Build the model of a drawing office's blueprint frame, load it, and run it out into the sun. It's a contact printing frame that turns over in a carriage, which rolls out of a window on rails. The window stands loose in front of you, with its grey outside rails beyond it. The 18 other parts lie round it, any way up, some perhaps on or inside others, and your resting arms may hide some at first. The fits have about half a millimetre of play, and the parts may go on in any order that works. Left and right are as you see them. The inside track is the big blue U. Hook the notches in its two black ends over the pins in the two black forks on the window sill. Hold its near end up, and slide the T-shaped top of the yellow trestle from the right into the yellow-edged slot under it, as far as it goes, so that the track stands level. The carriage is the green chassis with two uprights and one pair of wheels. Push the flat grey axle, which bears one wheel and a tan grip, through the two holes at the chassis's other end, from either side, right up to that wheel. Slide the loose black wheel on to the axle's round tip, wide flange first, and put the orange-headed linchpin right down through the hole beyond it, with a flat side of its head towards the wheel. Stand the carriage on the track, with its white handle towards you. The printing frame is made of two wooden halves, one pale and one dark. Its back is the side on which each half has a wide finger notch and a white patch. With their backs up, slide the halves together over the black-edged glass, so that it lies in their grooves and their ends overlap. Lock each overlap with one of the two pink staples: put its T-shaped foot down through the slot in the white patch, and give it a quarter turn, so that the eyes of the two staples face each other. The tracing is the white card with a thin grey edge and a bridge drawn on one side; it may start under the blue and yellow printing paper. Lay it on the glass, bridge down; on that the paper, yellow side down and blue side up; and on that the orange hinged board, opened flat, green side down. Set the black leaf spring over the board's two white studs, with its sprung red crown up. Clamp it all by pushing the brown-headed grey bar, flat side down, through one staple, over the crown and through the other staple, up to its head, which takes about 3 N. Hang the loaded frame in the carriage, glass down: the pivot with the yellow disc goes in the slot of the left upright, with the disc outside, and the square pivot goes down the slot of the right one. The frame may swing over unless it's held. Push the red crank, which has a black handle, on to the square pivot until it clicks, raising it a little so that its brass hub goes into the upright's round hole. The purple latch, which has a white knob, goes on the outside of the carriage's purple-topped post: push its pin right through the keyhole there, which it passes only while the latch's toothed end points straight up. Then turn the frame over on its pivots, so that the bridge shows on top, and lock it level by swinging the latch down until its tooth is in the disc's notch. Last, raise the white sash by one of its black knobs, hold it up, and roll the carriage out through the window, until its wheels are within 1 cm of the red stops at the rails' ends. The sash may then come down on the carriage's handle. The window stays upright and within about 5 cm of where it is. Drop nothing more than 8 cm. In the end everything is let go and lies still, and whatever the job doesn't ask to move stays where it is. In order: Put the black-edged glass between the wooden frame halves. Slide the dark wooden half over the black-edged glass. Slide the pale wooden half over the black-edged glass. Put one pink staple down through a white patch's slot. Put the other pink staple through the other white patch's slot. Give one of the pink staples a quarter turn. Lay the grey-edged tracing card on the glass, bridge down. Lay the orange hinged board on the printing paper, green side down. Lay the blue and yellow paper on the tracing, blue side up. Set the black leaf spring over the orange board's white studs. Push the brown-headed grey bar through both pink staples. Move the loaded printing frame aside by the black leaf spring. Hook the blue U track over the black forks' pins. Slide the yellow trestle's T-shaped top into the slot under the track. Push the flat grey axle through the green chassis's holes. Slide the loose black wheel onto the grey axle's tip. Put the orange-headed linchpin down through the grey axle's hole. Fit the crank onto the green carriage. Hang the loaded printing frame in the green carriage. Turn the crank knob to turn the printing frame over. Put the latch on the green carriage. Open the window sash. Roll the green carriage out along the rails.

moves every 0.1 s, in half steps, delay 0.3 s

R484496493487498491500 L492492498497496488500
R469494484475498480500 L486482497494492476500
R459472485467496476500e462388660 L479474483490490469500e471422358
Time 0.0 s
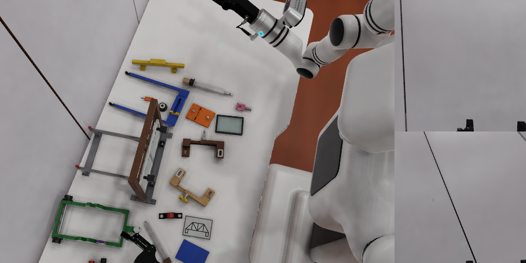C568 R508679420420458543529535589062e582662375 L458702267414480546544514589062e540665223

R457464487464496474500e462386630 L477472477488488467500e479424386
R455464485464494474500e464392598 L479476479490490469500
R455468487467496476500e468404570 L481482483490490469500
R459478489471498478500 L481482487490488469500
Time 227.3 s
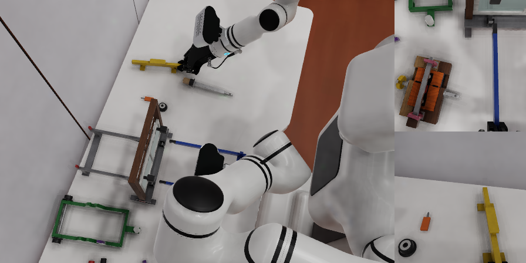C568 R489733392433574505509501600008e563623405 L515722299479598505520500598006e500610267

R533476486502464498493
R537480484504464498493
R541484483502464498493
R545490479502464498493
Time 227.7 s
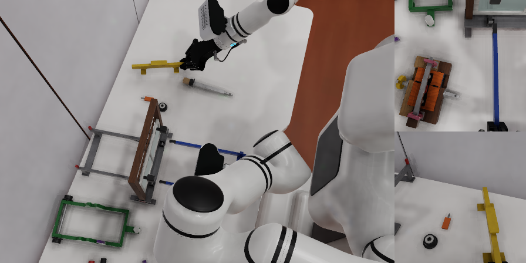C568 R492725388433574492489501599008e571618409 L515722299479598505520500598006e500610267

R557502486504464496493
R565512478502466494493
R566514464495470492493
R555508461496466496493
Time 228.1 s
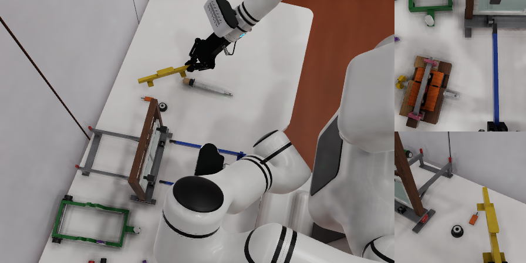C568 R497719383437573476460496592008e587622412 L515722299479598505520500598006e500610267

R546504465498466498493
R549508461498466496493
R544508465498466498493
R542510467498466498493
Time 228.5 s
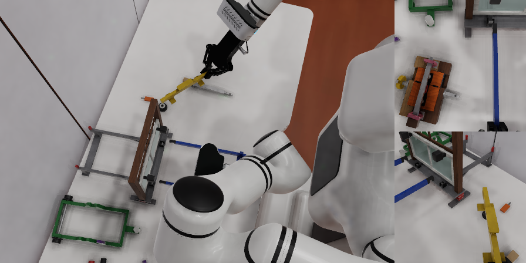C568 R509721375447575460439499579008e597630409 L515722299479598505520500598006e500610267

R540514464498466498493
R538514464498464500493
R536518466498464500493 L484510503
R534520468500466498493 L467518508
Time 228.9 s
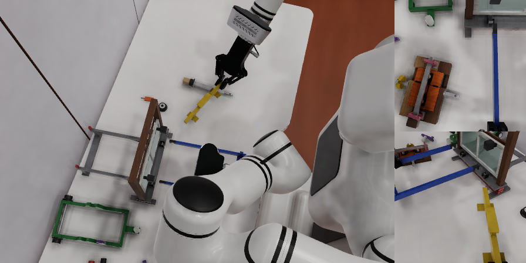C568 R518723368460575448420499561008e596632408 L515722299479598505520500598006e500610267

R532524470500464498493 L466522506
R532528472500462500493 L476522504
R522526467498472498493 L490514499
R514520463498480498493 L500504500
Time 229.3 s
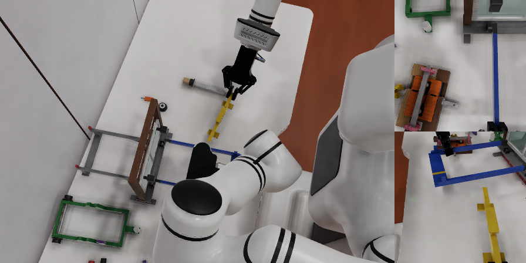C568 R525727362475575439407499538008e590636406 L510725300478598505521500598006e499611266

R508516468500484500493 L504502500
R507510484500492500493 L502500500
R503506488
R501504486
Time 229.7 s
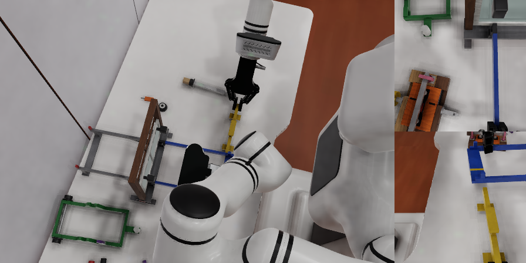C568 R528732356485575436403500522008e584639404 L508727300479598504521500598006e499612265

R499504482
R501504486
R501504486
R501504486
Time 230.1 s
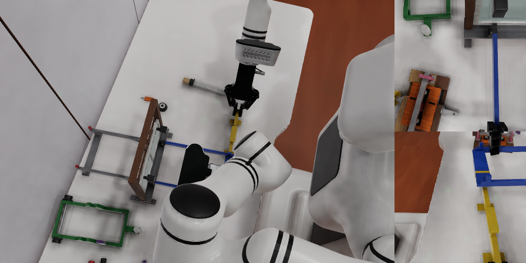C568 R527733353485575436402500522008e583640403 L508727300479598504520500598006e499612265

R499504488
R500502492
hold
hold
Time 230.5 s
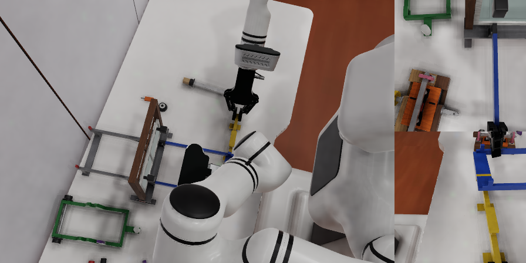C568 R527733351485575436402500522008e583640403 L508727300479598504520500598006e499612265

R504502502
R504502502
hold
hold
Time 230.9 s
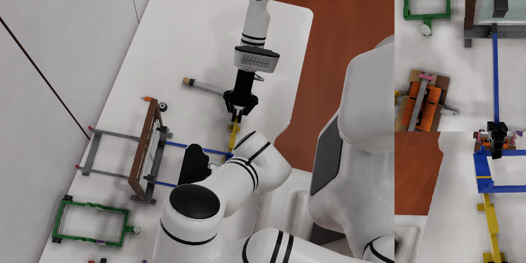C568 R527733350486575436402500521008e582640403 L508727300479598505520500598006e499612265

hold
R498504494 L500506500
R497506488 L498510500
R497502486 L496510500
R497502486 L496508498
R495504486 L498508498
R495504484 L498508498
R499504490 L498508498
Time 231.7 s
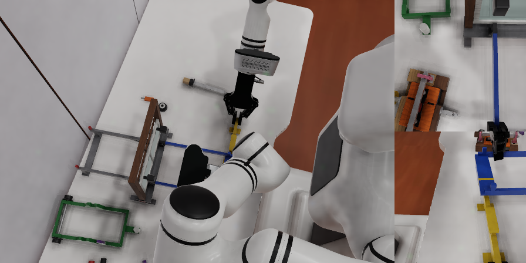C568 R527734348486575436402500522008e582641402 L508728300479598505520500598006e499613265

R500502496 L498508500500500498495
L498506500
hold
hold
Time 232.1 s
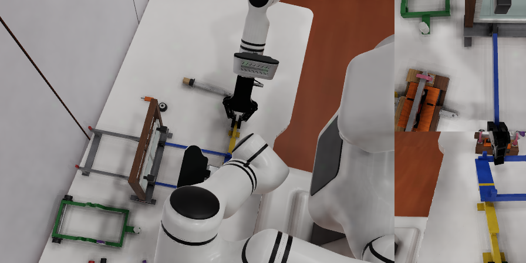C568 R526734346486575435402500521008e582641402 L508729300480598505521500598006e499614265

hold
R499502492
R495502486 L500500500
R493502482502498500493
R493500480
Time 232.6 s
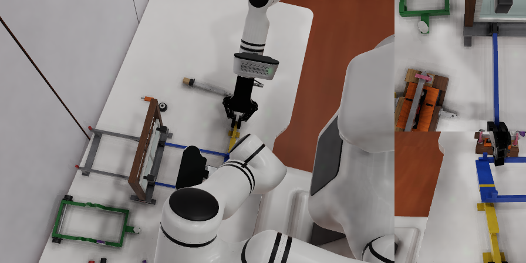C568 R526734346486575436402500522008e582641402 L508730300480598505520499598006e499614264

R495500480
R495500480
R495500480
R495500482 L500502500
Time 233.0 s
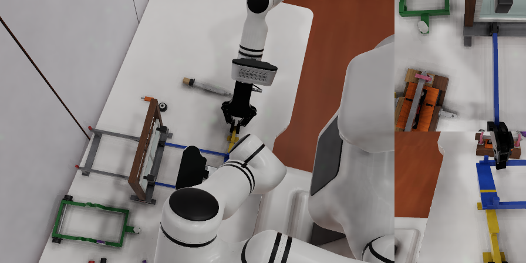C568 R525734342486576436402500521008e580642401 L508730300480598505520499598006e499614264

R495500484
R495500486 L500502498500500502495
R497500486 L500504498
R497500486
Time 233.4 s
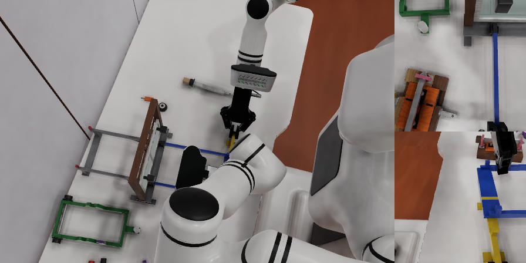C568 R525734339486576436402500521008e579642401 L508730300480598505520499598006e499614265

R497500486
R499500492
R500500496
hold
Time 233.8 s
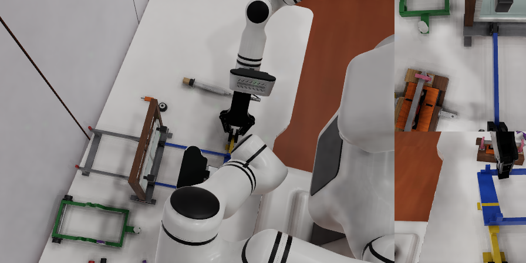C568 R524734336486576436402500521008e579642401 L508730300479598505520499598006e499615265

hold
R499500492 L500500498500502502514
R497498486498500500493
R495498478
R496498476 L500500500500500500492
R494498474 L500500500500500500490
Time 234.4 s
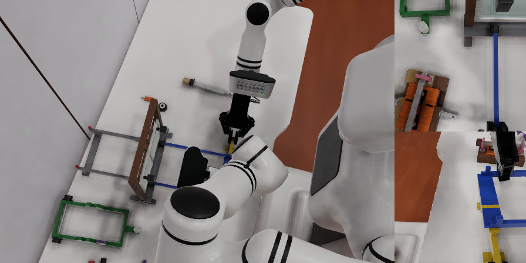C568 R524734335486576436402500521008e578642400 L508730300479598505521500598017e499615265

R494498476 L500500500500500500494
R495498482
R497498486
R497498486
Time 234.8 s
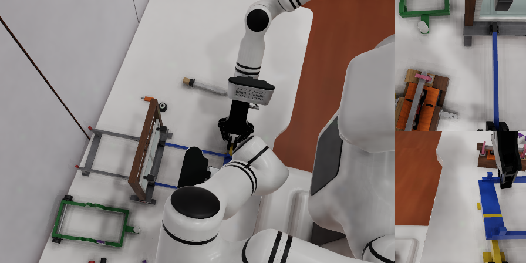C568 R523734330486575436402500521008e577643399 L508730300479598505521500598008e499615265

R497498484
R497498488
R497498488
R497498486
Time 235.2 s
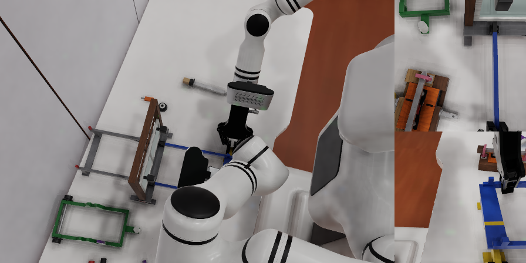C568 R522734328486575436402500521008e575643399 L508730300479598505521500598008e499615265

R499498490
R498498496
hold
hold
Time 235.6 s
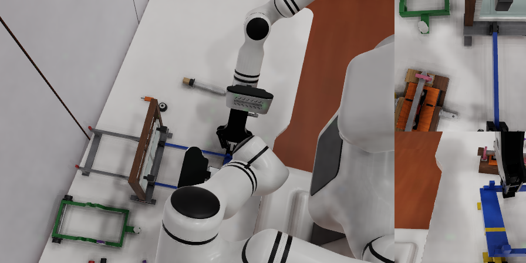C568 R522734326486575436402500521008e575644398 L508730300479598505521500598008e499615265

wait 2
R500500498500500500514 L500500500500500500507
R500500500500500500509 L500500500500500500507
R503482518500502502506 L504482500
R504464534500506502500 L506464498
R501470544500520506500 L497460492500492498500
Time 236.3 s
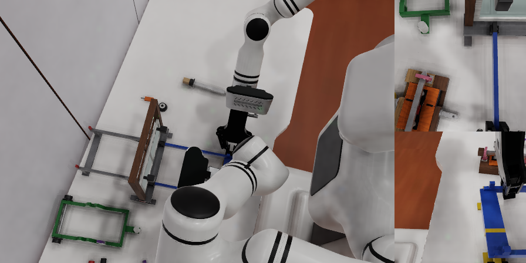C568 R522734325486575436402500521017e576643399 L508730300479598505521500598014e499614265

R498482540497532512500 L483464481500482496500
R500490538495536512500 L470472474500476496500
R498490538495536510500 L464480472500474494500
R498490540496536508500 L458486471500472494500
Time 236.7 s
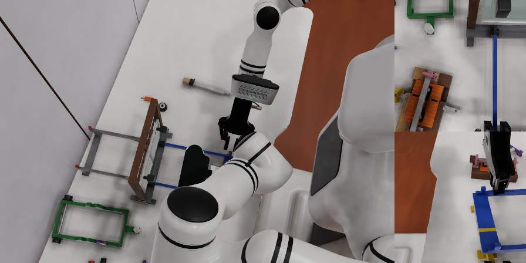C568 R522728331475573436405495532016e584640403 L508723298480598504516499599014e498610262

R498492540496538508500 L454488473500470494500
R497494542494538506500 L450490473502472494500
R497494542492536503500 L448490473502472494500
R495494544492538500500 L444492470502470494500
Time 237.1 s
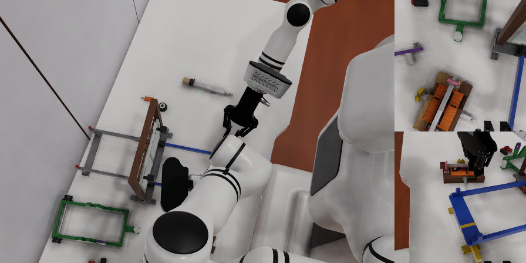C568 R521726337454568443417491556016e599640403 L500720292484599500497500600014e495606254

R498494540492538498500 L443494474502472494500e495506454
R499496546494536498500 L441496476502472494500e497512458
R499500548494536496500 L443500474502470492500
R499500546497536492500e440444554 L445502477504470492500
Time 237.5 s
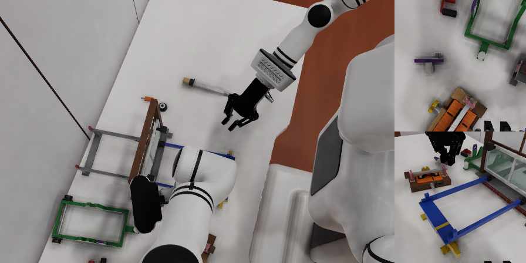C568 R520724345440564453435495576016e609639401 L488719287488599499479499598014e494605246

R495498548499532492500e416438563 L447502479504472494500
R484494565503534490500 L449502483502472494500
R485494553501534490500 L451502489504472494500
R491498544499534486500 L458506493504472494500
